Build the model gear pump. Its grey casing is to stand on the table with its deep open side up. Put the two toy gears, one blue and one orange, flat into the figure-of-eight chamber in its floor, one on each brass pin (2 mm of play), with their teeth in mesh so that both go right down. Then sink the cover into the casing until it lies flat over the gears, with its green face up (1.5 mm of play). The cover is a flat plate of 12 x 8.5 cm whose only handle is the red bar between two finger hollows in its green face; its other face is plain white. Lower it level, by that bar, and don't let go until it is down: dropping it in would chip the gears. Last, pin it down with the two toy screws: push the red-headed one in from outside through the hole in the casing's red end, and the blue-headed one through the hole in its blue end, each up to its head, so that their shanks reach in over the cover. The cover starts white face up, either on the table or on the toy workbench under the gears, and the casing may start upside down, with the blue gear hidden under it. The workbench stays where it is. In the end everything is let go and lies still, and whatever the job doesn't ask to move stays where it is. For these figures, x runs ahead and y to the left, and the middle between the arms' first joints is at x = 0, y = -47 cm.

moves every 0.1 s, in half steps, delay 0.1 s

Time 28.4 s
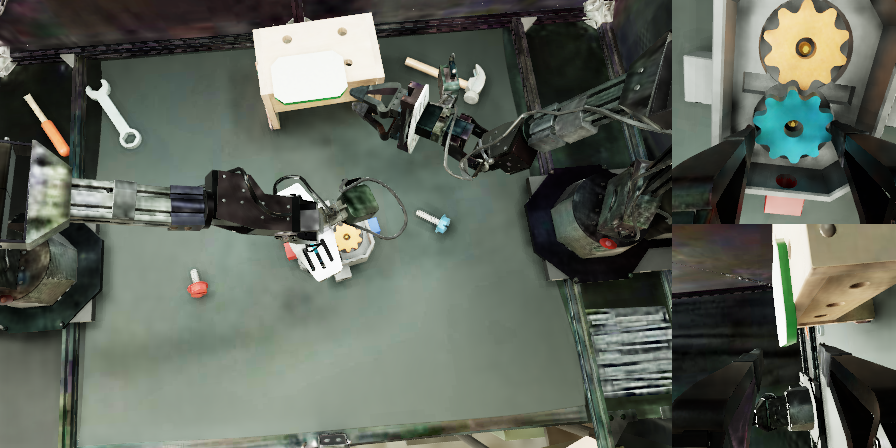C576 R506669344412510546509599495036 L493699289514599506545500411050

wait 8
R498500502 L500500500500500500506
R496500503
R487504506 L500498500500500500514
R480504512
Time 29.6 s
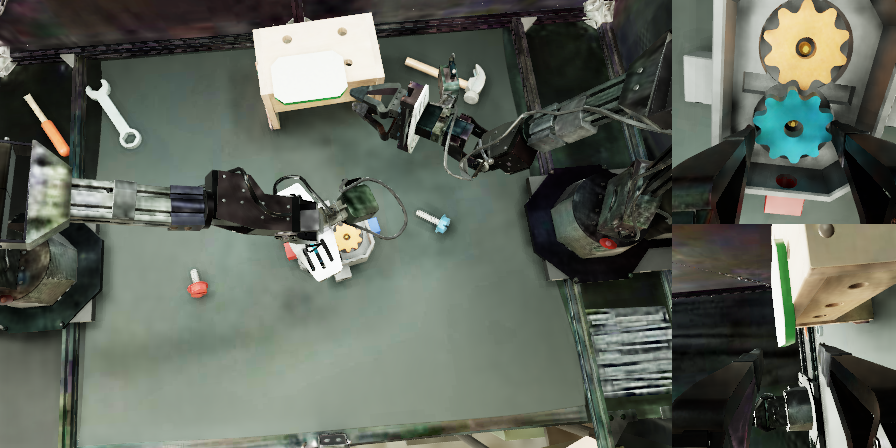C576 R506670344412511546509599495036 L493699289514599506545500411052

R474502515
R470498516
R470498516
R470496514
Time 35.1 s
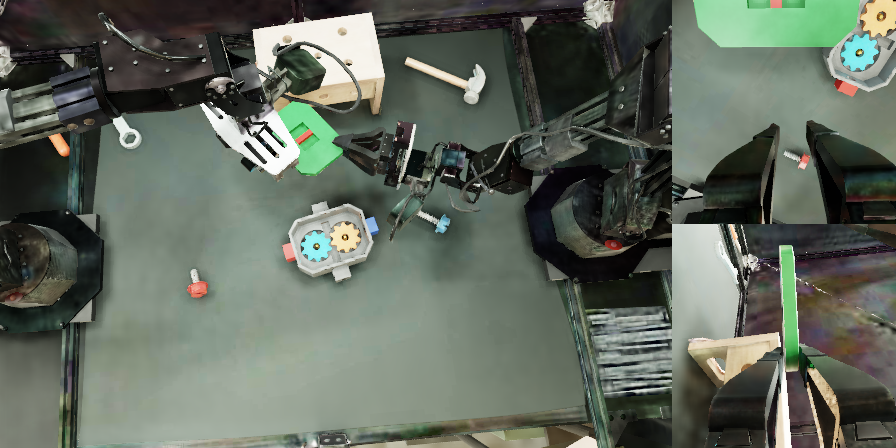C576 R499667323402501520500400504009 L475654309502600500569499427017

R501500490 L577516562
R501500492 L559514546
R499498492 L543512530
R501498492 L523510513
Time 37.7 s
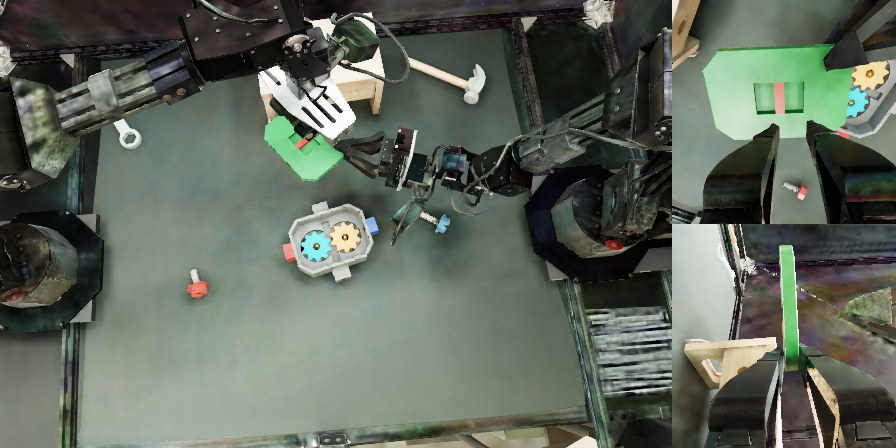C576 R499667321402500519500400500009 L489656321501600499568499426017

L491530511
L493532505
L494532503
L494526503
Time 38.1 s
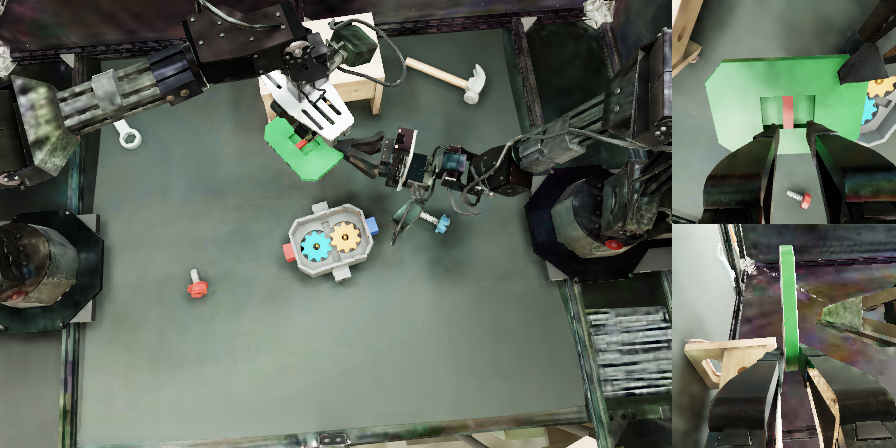C576 R499667321402500519500400500009 L489661322500600499568499427017

L494516501
L494506501
L494504501
L494502501
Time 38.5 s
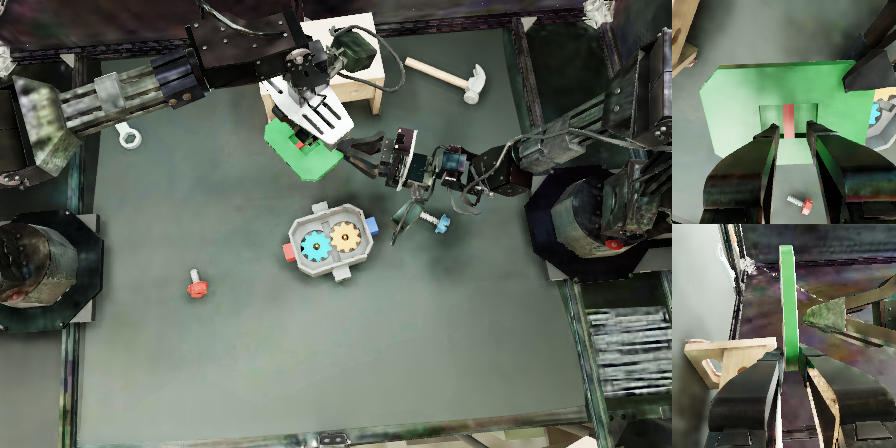C576 R499667321402500519500400500009 L489664322500600499568499427017

L494500501
L494500501
L494500499
L494498501
L496498501
L500494500
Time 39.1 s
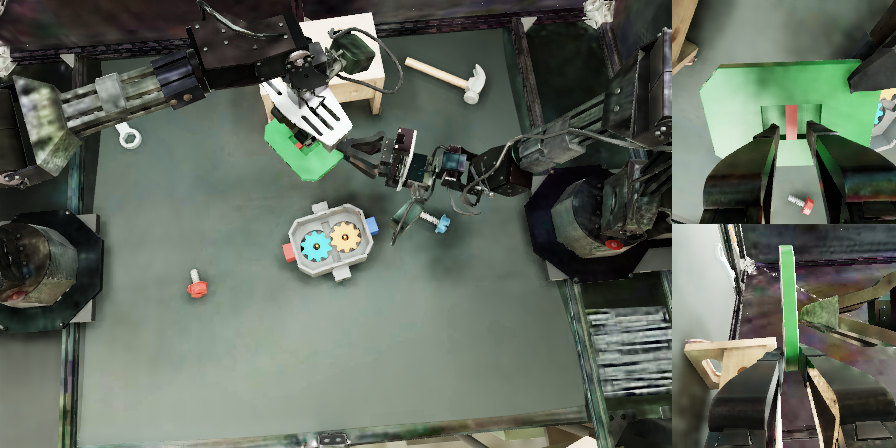C576 R499667321402500519500400500009 L488665322499600499568499427017

L500492500
L500494498
L500494500
hold
hold
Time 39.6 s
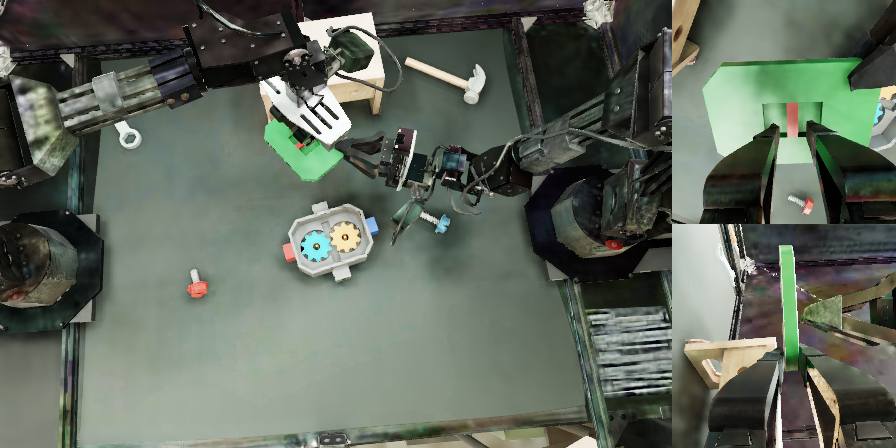C576 R499667321402500519500400500009 L488664323500600499568499427017

hold
L502500498
L500504500
L500508498
L500514498
L500520498
L500520498
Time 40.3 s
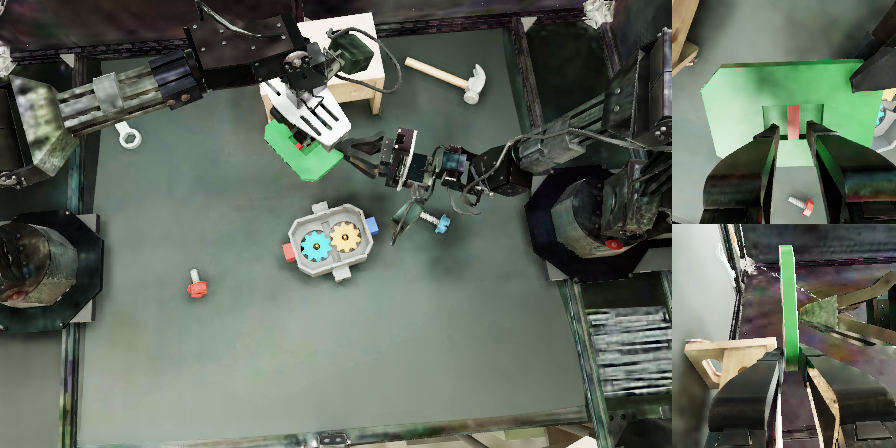C576 R499667321402500519500400500009 L488666323500600499568499427017

L500516498
L500512498
L500508498
L500506498
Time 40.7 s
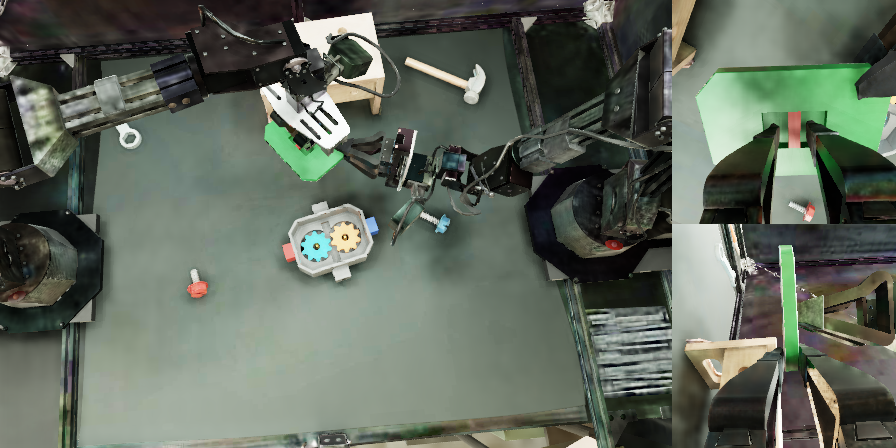C576 R499668321402500519500400500009 L488668323500600499568499427017

L500506498
L500506498
L500504498
L500504498
L500506498498500502482
L502504500498500502482
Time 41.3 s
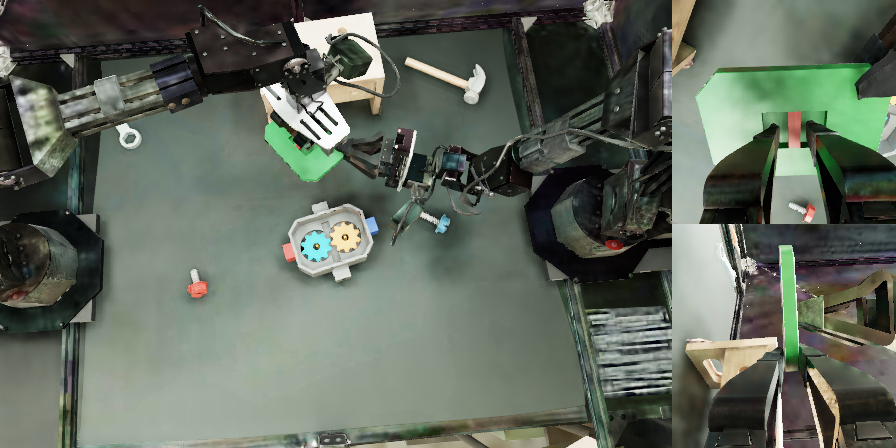C576 R499668321402500519500400500009 L488668322501600499568499427012

L500504500500500502493
L500502502500500502493
L502504500500500502493
hold
hold
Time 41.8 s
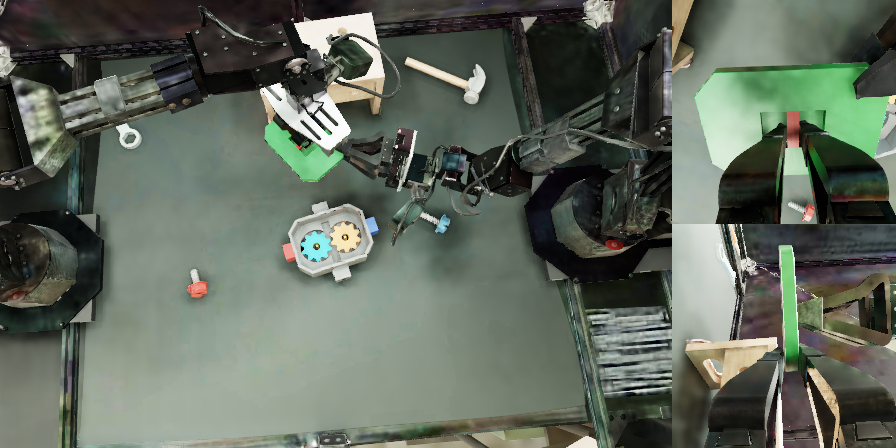C576 R499668321402500518500400500009 L488668322500600499568499427007

L500504502
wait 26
R500500500500500500517
R500502500500500500518
R500500500500500500514
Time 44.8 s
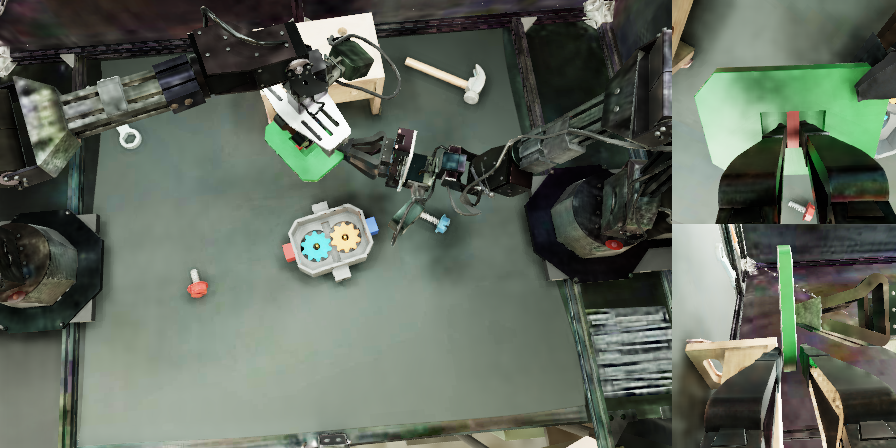C576 R499667321402500519500400500018 L488669322499600499568500427007

L500494498
R500506500 L502494498
R500506500 L500494500
R500506502 L500492498
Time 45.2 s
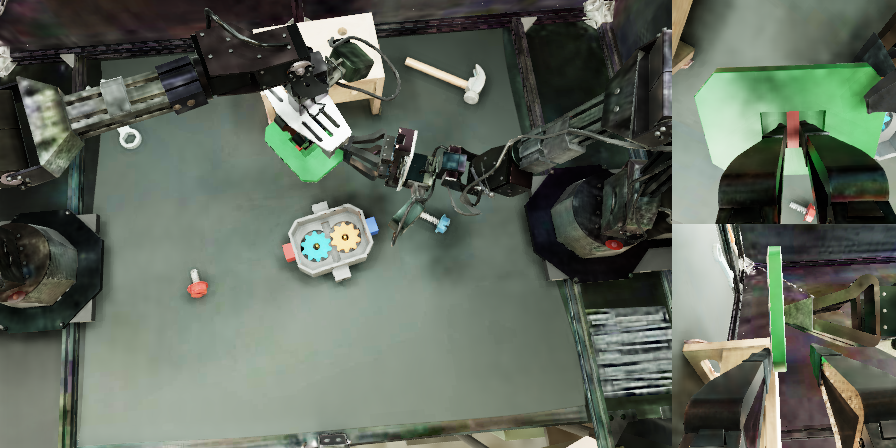C576 R499667321402500519500400500026 L488669322499600499568500427007

R508502499 L502494498
R519502494 L502492500
R544502489496498498500 L505498489498490498493
R564504486492498497500 L509502479500480498493
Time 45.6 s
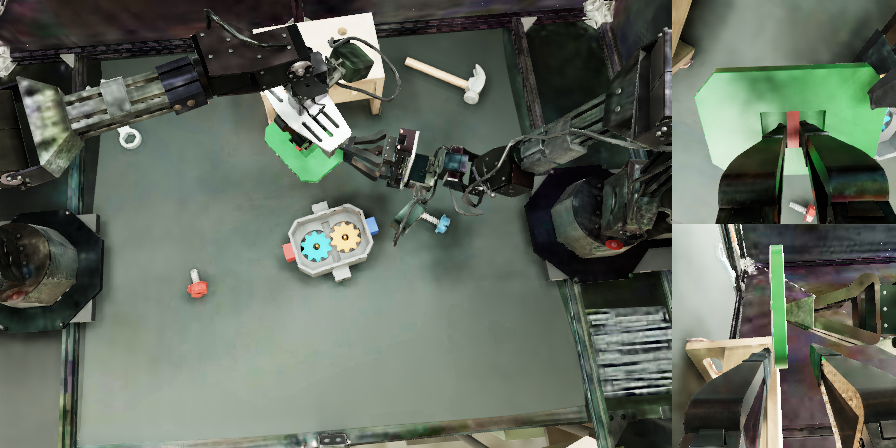C576 R501668321402500518500400500026 L488669322499600499569500427007

R575510481469500488500 L516516452500456500493
R581518482448502479500 L525526427500438500493
R579528480427508471506 L532534405502424502493
R577536477414512465506 L536540394502416500493
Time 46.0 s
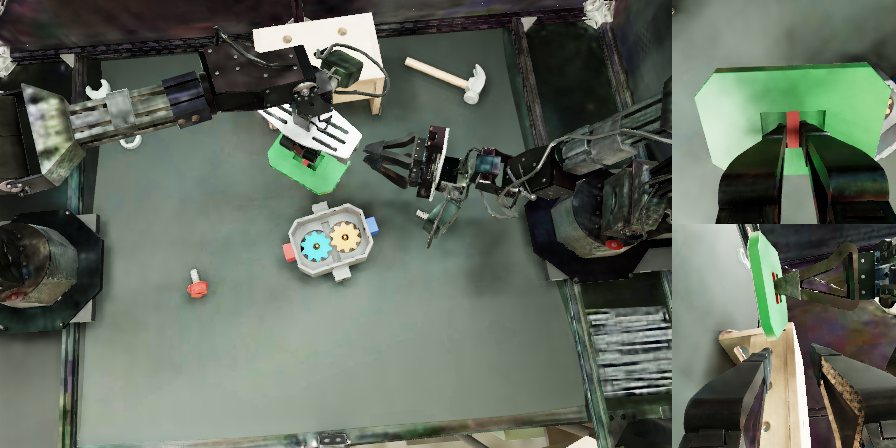C576 R512668318402511517493403522027 L491673315499600498589500454007

R576540475410520462507 L534548393502412502493
R576544473410524460505 L531556397500412502493
R576546471414530459506 L525560414500428502493
R576546475419536456500 L521560428500442502493
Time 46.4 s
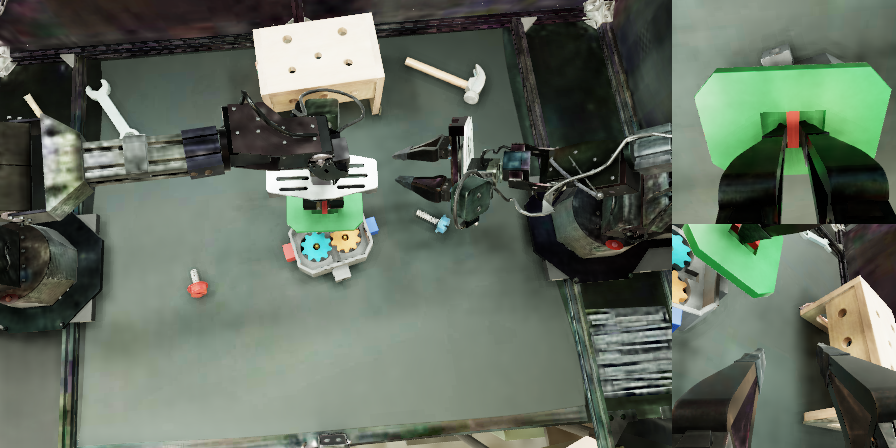C576 R524673314409539514482433572035 L497679298501600499600500510007

R576548473423544452506 L510552455500466504493
R574544475426550446505 L505542476502484502493
R570536473433558441506 L499528490
R570532475442560432500 L497520496
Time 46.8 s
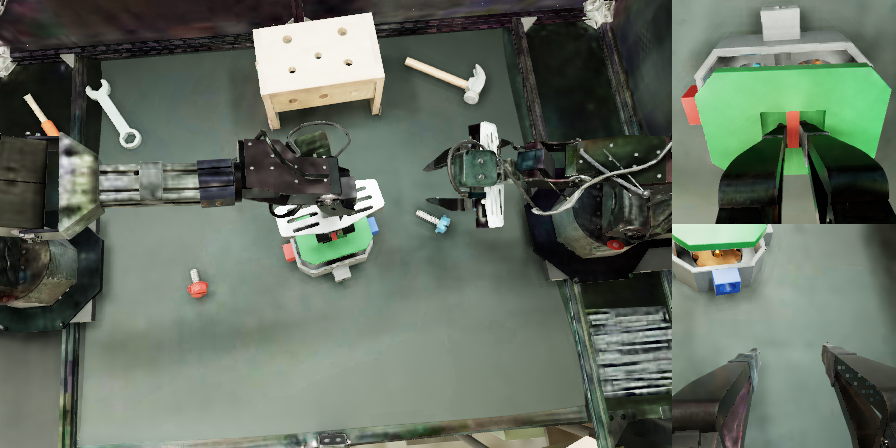C576 R538680309429570510496481598043 L500686291501600499595499531007

R567530478459560426505 L495514495
R565530480466562421500 L495512495
R548522484480544437500 L497512496
R532514490490530452500 L497512496
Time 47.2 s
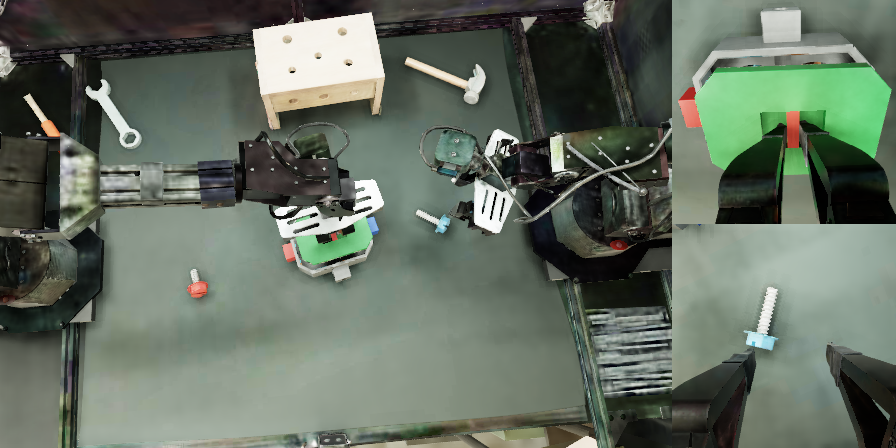C576 R550685305468594507531503595048 L499686291501600499595499531007

R515508494495516473500 L497510496
R507504495498504488500 L499504496
R500504498 L499504496
L498504498
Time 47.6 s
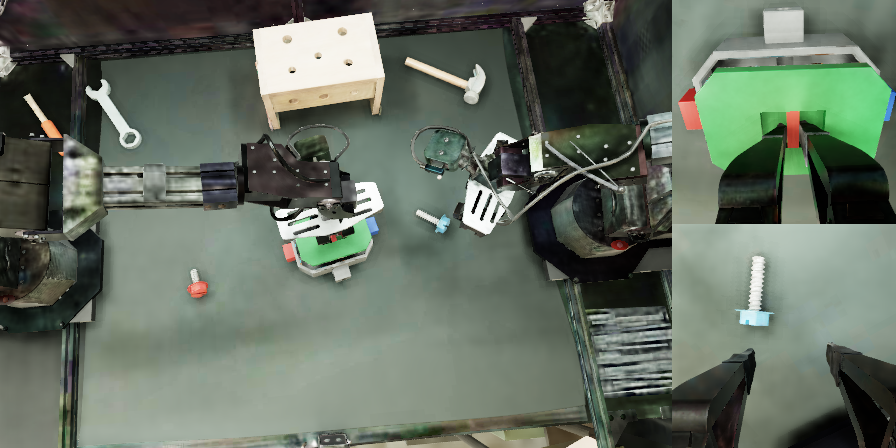C576 R553686305483598506540501592048 L499688291500600499595500531007

hold
R498504500
hold
hold
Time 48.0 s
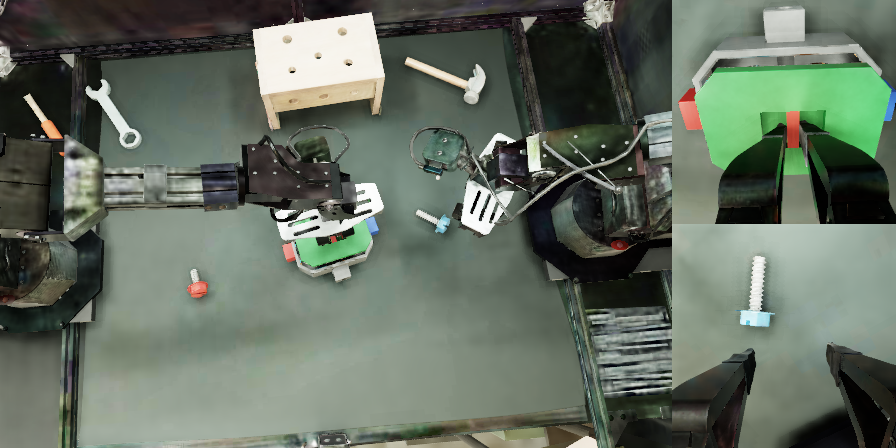C576 R553686304483598506540501592048 L499688291500600499595500531007

hold
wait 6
L500500500
L498502500498498500493
L498506498
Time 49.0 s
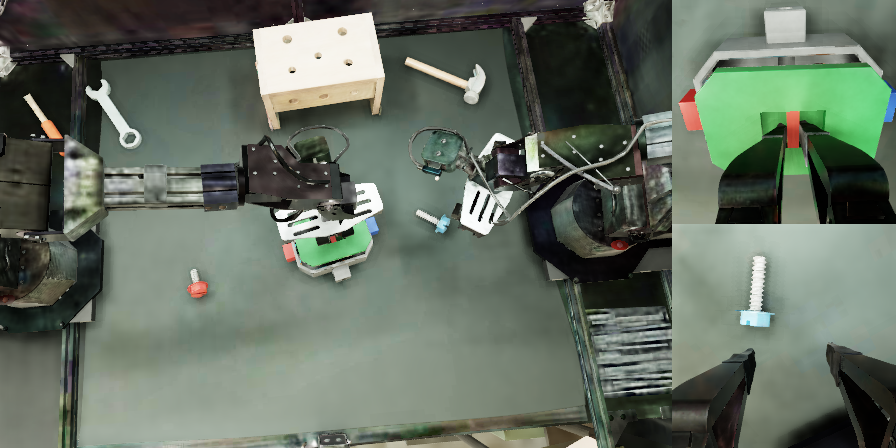C576 R553686304484599506540501592048 L499688291500600499595500531007

L498508500
L500506500
L502508502
L502508500
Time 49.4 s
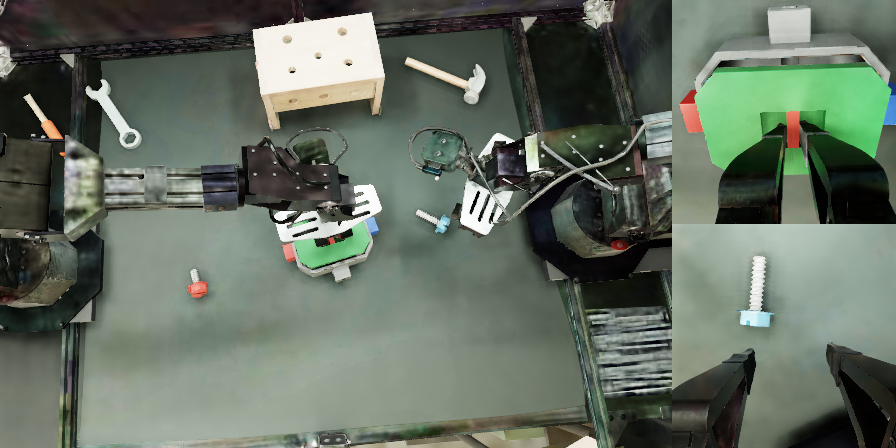C576 R553687304484599506540501592048 L498689290500600499595501531007

L500512502
L500508500
L500504504
hold
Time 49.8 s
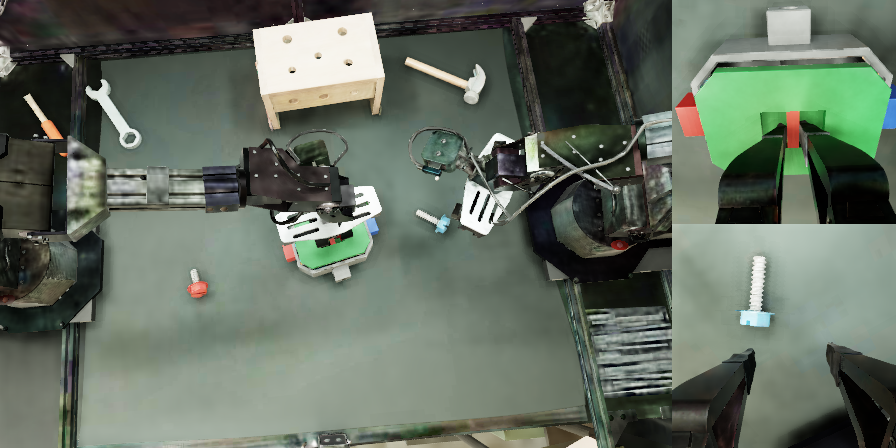C576 R553687304484599506540501592048 L499690290500600499595501531007

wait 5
L500502502
L500502504
L500508504
L500510504500498502493
L498512504
L498510504
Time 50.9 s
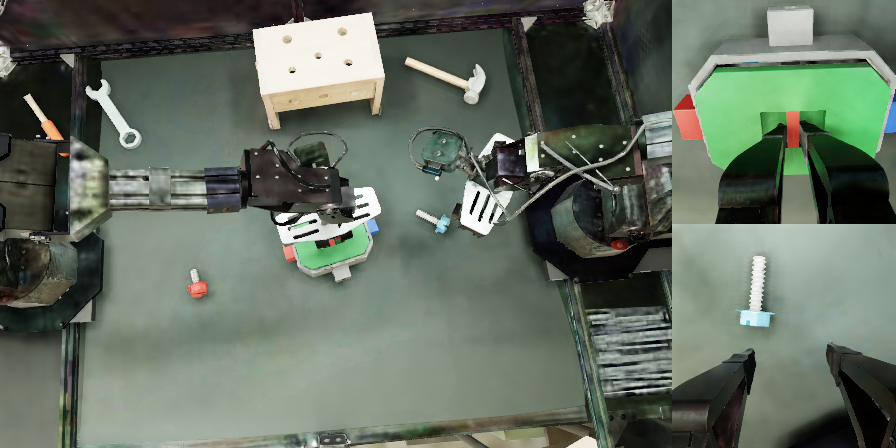C576 R553687304484599506540501592048 L498692290500600498595501531007

L500508504
L500512504
L500518502
L500522502
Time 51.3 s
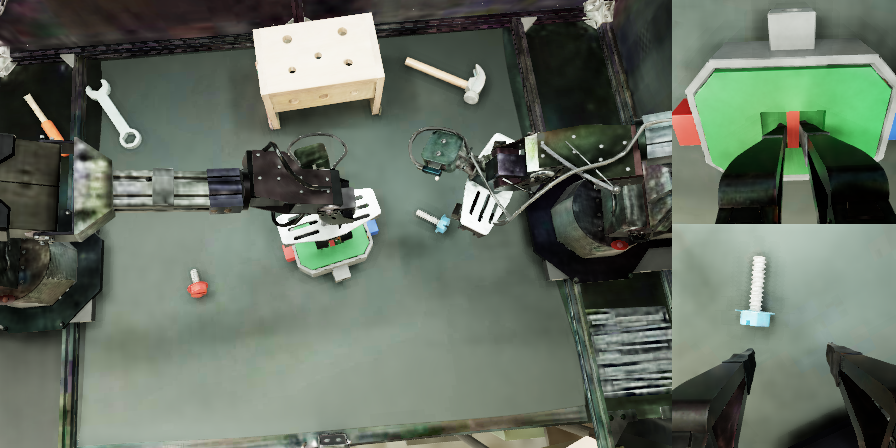C576 R553687304484599506540501592048 L498694290499600498595501532007

L498526502500500498493
L500524502
L500518502
L502512502
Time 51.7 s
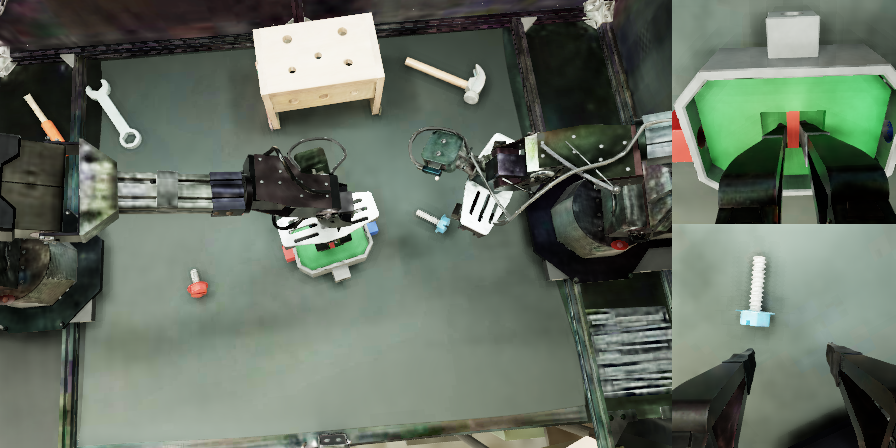C576 R553687304484599506540501592048 L498698290500600499595501532007

L500508502
L500506502
L498506502
L498504502
L498504502
L498506502
L498506502
L498504502
L498504502
L498506502
L498504502
L500504502
L498504502
L500502502500500500507
L500498498
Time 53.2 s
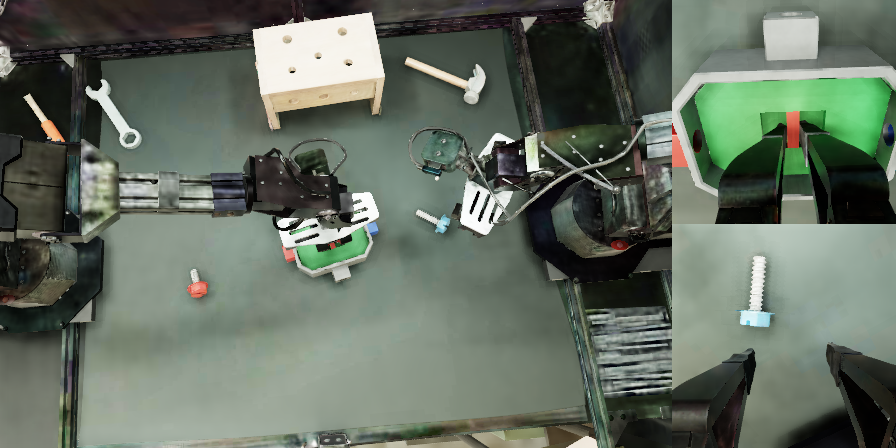C576 R553686304484599506540501592048 L499699290501600499595500532007

L500498498500500500514
L500498500500500500514
L498498498500500500509
hold
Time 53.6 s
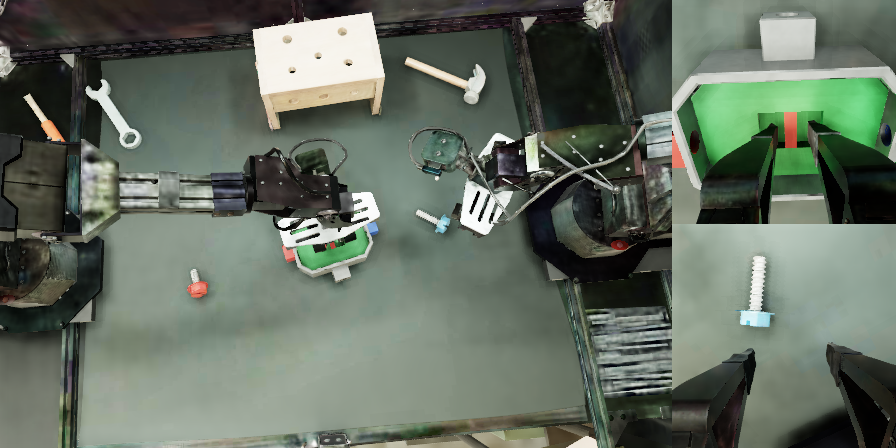C576 R553686304484599506540501592048 L499699290501600499595499532020

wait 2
L500496498
L500496498
L502488500
L502480500
L506456499
L514432500
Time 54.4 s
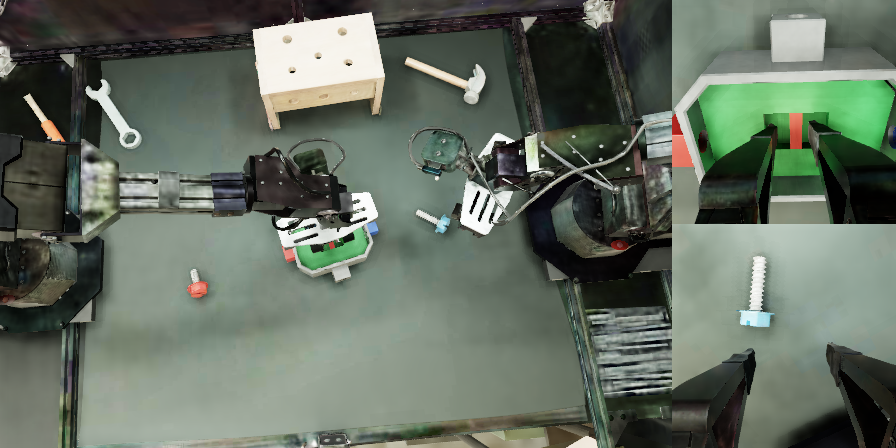C576 R553686304484599506540501592048 L497698290498600498595502532020

R491500495 L504410499501496490519
R479498489 L497392494504494484519
R468506482 L462408481504494486521
R463514477 L425436468505494493512
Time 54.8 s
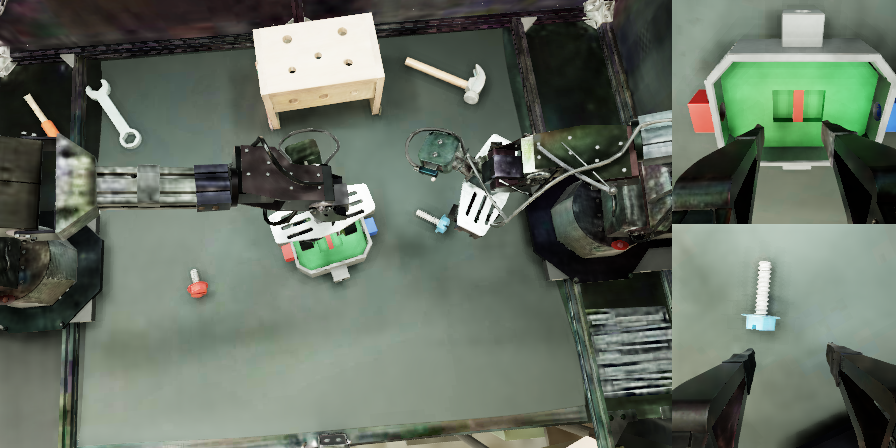C576 R550686303484598506540501592048 L495688290500600499594501535041

R474518485 L395466455504494499506
R483518492 L380482447504496502500
R492512497 L372492446504500502500
R498506498 L370498447504502500500
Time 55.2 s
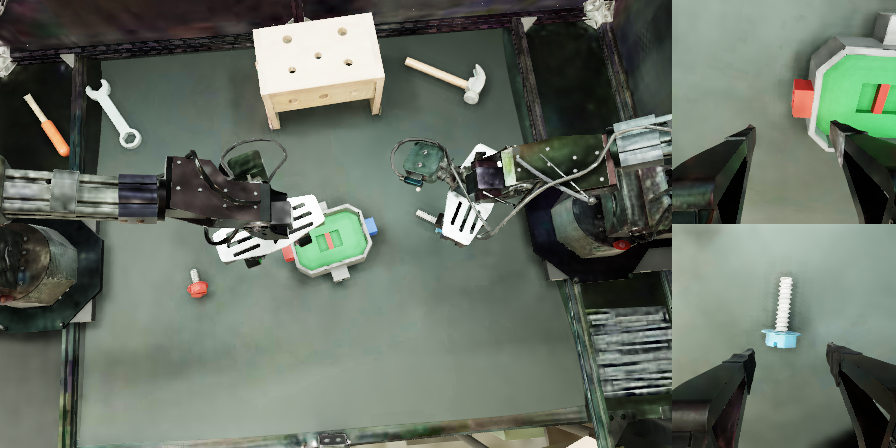C576 R546689301484598506540501592048 L475684283497600501592502540049

R500504498 L369502449504504499500
L369506451504506499500
L392514458504508497500
L412524465502508496500
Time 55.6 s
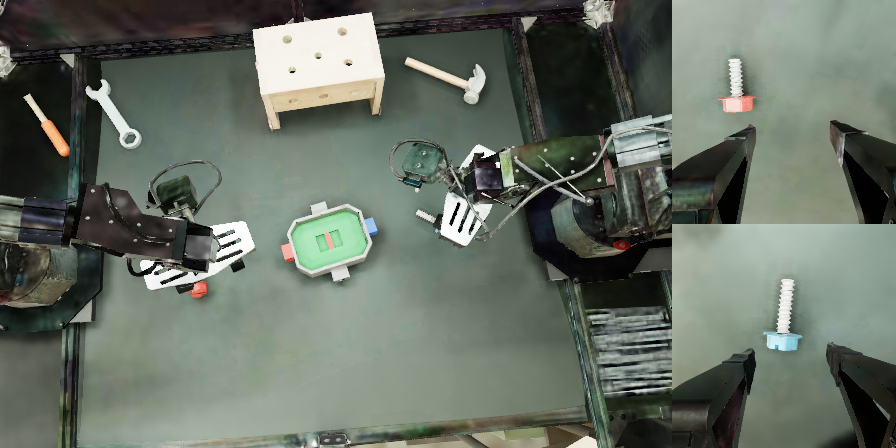C576 R546689301484598506540501592048 L454685275496600503592503539049

L450524478502506496500
L475520489
L495512495
L504504499
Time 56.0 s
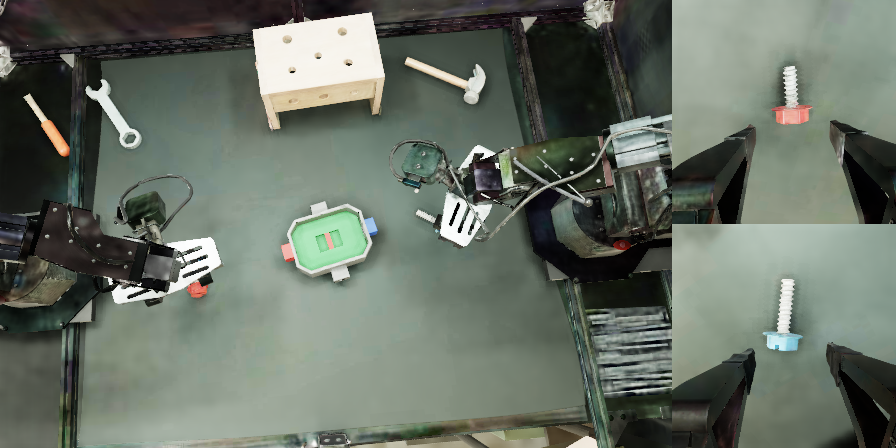C576 R546690301484599506540501592048 L441689271497600504593501537049

L504500497
L504500497
L504498497
L504498497
L506498497
L506498499
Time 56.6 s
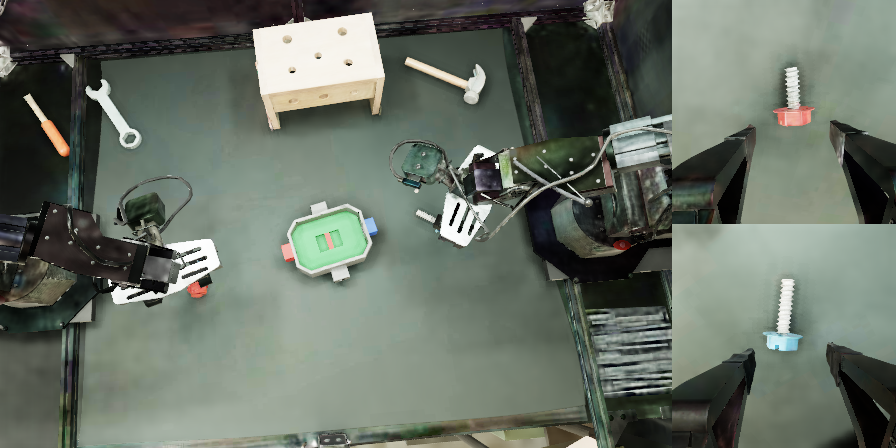C576 R546690301484599506540501592048 L441690270497600505593501536049

L504498499
L504498499
L506498499
L504498499
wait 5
R502502498500504500500 L500504500
R504504497500508500500 L502504496
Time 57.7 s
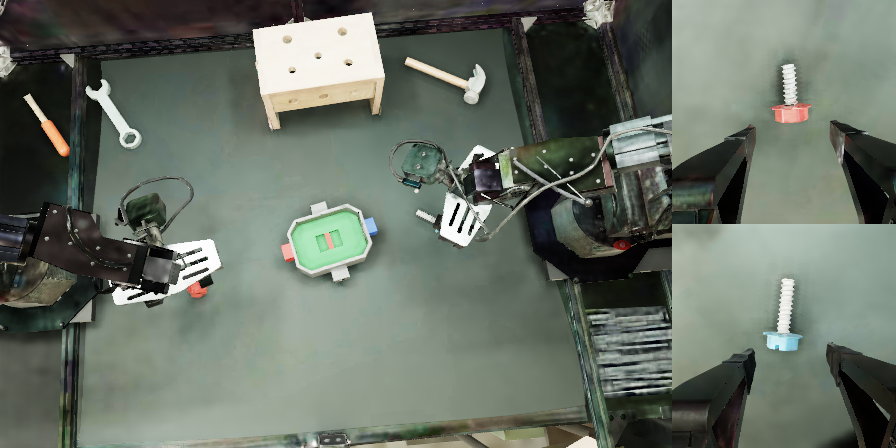C576 R546690301484599506540501591048 L442689270498600505593500536049

R509512493502514498500 L505510491500496500500
R514518488500520498500 L508514485
R520526488500518498500 L506520485500496500500
R519530490500514498500 L508524485
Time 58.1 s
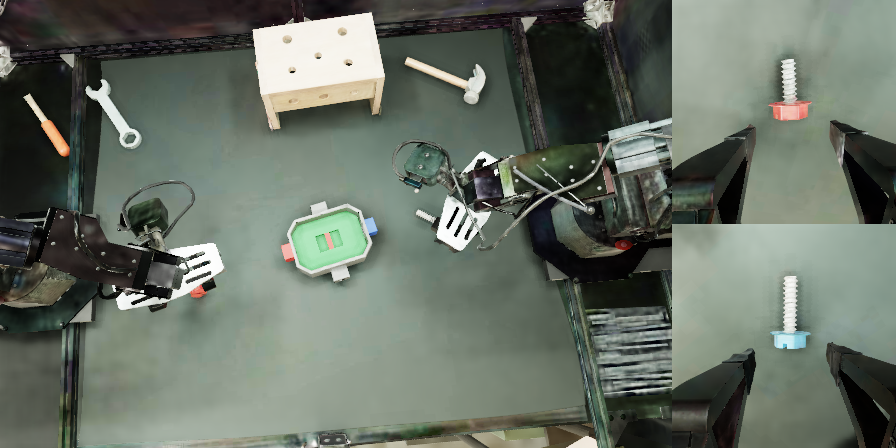C576 R546691299484598508550501587048 L443691269498600505592500538049

R515534496502508498500 L503528490
R512536500 L503528494500498500500
R510538501 L498532500
R510536503 L494532501
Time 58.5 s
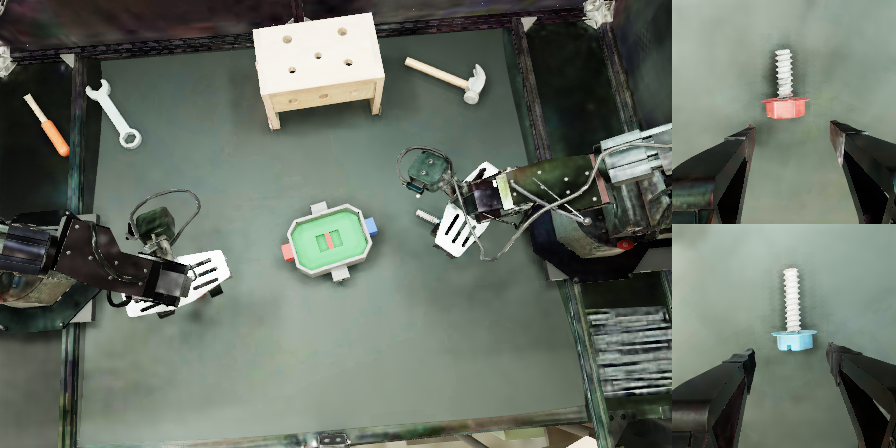C576 R547695298484598509554501584048 L445695267499600504592499539049

R512534503 L488532502
R512532501 L486530502
R512524501 L488524502
R512520501 L488518502
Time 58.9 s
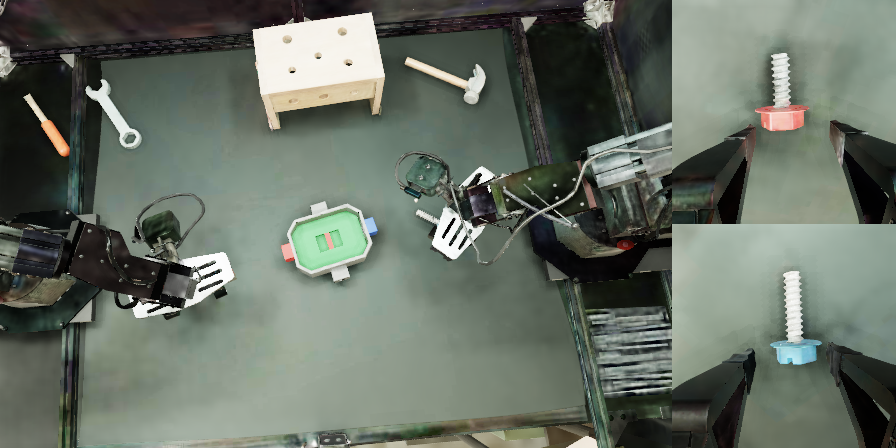C576 R547700298484598509554501584048 L445699267499600504592499540049

R512514501 L486514502
R512510503 L488508502
R512508503 L486508502
R512508503 L486506502
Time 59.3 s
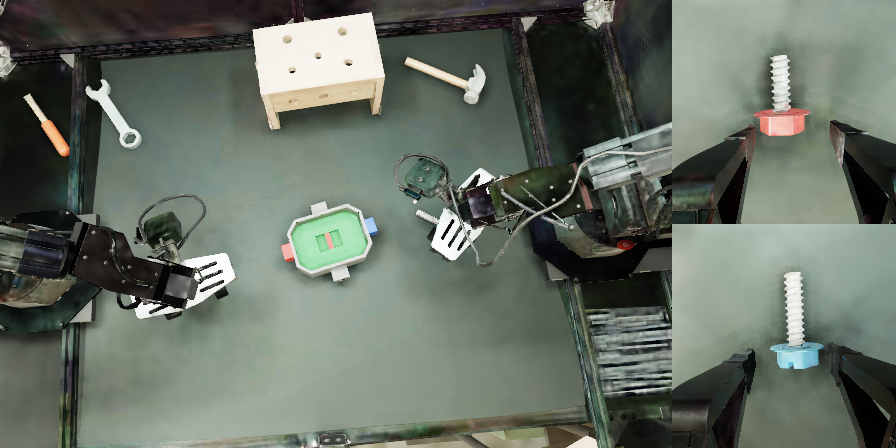C576 R547701298484598509554501584048 L445700267499600504592499540049

R514506504500502496466 L488506502500500502464
R514506504500502496466 L490504503500500502464
R510506501500500496478 L494502499500500502478
R508504501500500498489 L496502500500500502487
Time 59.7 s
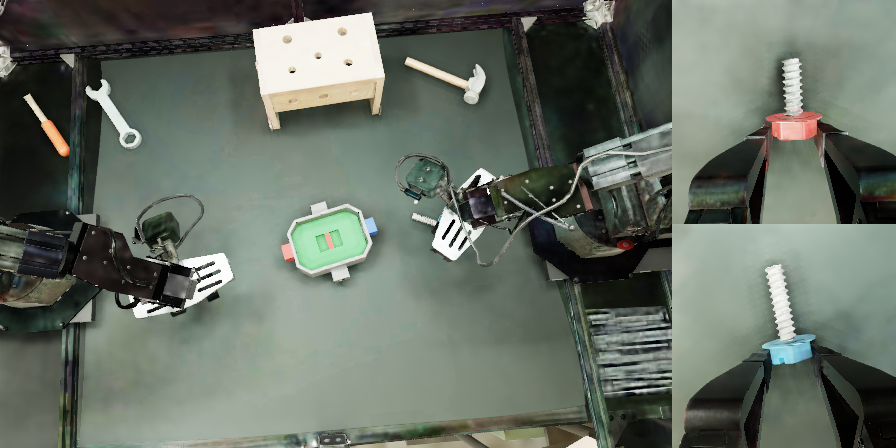C576 R548701298484598509554501584025 L444701267498600505592500540027

R508504501500500498489 L498500500500500500487
R506504501500500498489 L498502502500500500487
R504502500 L498500500
R504500500 L500498500
R502492500 L502488500
R500484502 L502482500
R496474501498494500490 L512470503500516496490
